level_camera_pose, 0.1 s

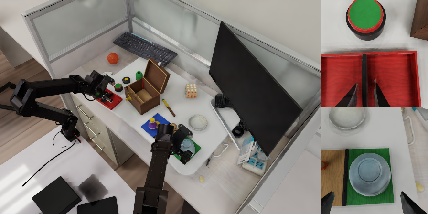R 91 986 530, 47 77 44, 68 0 -73, 86. L -288 1040 858, 31 87 39, 79 -1 -61, 23. Camera 1063, 0 79 61, 100 0 0
R523746382547577544568500427086 L428760465531587539579499439023

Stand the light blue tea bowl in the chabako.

R524749384547577544568500427087 L428756465531586540579499439024
